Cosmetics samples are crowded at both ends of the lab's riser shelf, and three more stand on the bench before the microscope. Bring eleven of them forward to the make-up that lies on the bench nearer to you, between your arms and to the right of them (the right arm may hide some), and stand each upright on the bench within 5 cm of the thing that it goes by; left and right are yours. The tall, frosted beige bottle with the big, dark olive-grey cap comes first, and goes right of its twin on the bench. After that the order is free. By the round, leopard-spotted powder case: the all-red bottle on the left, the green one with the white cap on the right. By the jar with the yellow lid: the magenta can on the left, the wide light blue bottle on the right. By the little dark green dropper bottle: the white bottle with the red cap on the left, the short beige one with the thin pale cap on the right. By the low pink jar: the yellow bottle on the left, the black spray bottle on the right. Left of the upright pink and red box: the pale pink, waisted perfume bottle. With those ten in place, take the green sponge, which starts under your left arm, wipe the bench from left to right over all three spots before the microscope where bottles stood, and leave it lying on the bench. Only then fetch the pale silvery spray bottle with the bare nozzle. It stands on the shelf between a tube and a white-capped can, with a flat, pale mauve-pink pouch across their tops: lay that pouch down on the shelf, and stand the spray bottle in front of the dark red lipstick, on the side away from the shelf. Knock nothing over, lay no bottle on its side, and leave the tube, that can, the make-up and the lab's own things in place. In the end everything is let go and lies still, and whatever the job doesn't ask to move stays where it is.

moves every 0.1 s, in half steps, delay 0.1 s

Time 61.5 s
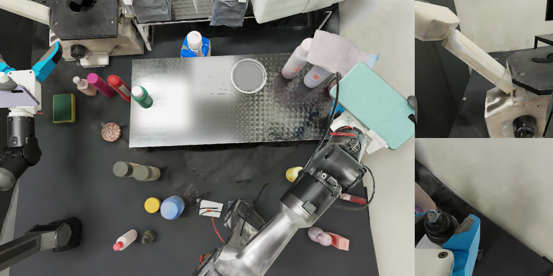C581 R593660293552569550568501427059 L375664345488502599599512512157

R497506496
R497504496
hold
hold
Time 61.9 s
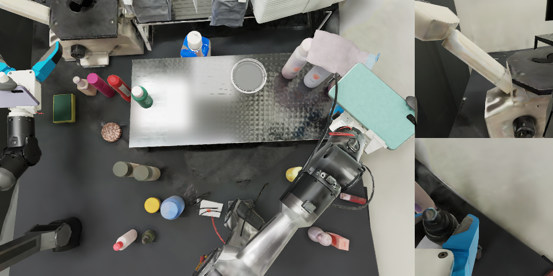C581 R593660293552569549568501427056 L375664345488502599599512512157

R497498496500500500492
R497496496500500500492
R497492496500500500485
R497486498500500500485
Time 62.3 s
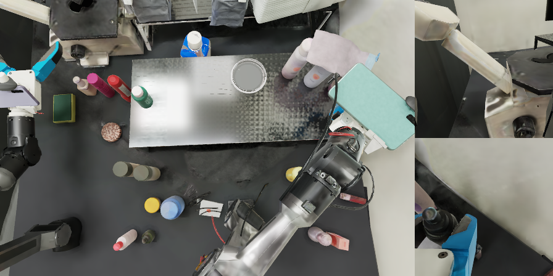C581 R593660293552570549568501427047 L375664345488502599599512512157

R498472499500500500485
R498460499501500498492
R503462504501500498492
R505470507504500497492
